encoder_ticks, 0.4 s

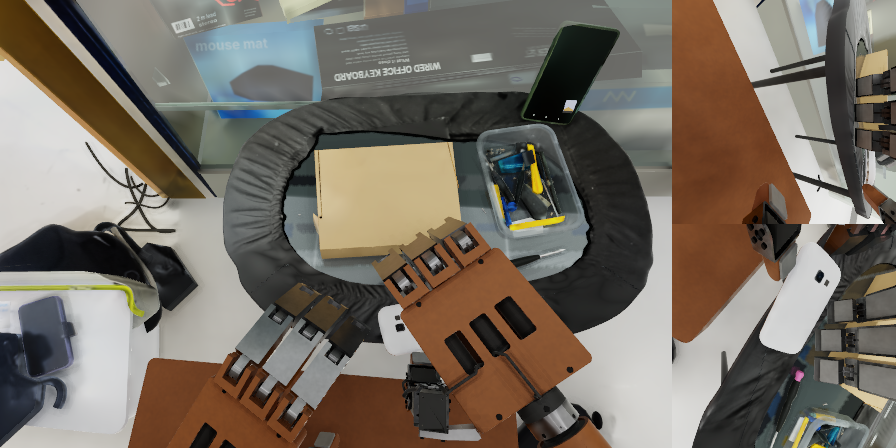R joints 80 -83 -112 -112 -134 -19 125, 341 -129 30, -9 -12 -99, -96 26 6, 49, tips -131 -46 137, -163 -117 125, -128 -136 127, -100 -158 117. L joints -47 -104 -70 77 -147 -66 2, 242 0 -25, 15 -24 -96, 96 26 8, 114, tips -132 41 142, -208 171 112, -183 201 109, -153 225 99. Camera 274 -41 565, 36 6 -93, 8 -100 -4
2964,1107,777,768,520,1827,3474,49,-131,-46,137,-163,-117,125,-128,-136,127,-100,-158,117,1517,859,1249,2928,373,1292,2074,114,-132,41,142,-208,171,112,-183,201,109,-153,225,99

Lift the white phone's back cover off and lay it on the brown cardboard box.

2964,1109,777,768,522,1827,3476,48,-131,-46,137,-162,-116,126,-128,-136,127,-100,-159,116,1513,867,1261,2931,359,1302,2080,114,-132,40,142,-208,171,112,-183,201,109,-154,226,99
